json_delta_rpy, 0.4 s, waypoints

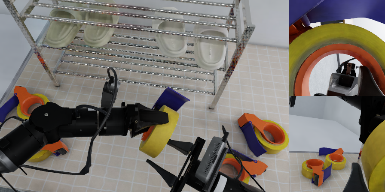R 183 2 284, 34 94 5, 91 -34 22, 51. L 232 11 340, 29 -93 -20, -12 -25 96, 32. Camera 13 2 768, 54 10 -84, 18 -98 0

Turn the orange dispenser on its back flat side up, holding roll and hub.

{"right": {"position": {"x": 2.4, "y": 14.8, "z": 1.8}, "rotation": {"roll": 0.0, "pitch": 0.5, "yaw": 0.9}, "grip": 0.08}, "left": {"position": {"x": -1.4, "y": 0.2, "z": 18.7}, "rotation": {"roll": -2.5, "pitch": -1.6, "yaw": 0.5}, "grip": 0.00}}
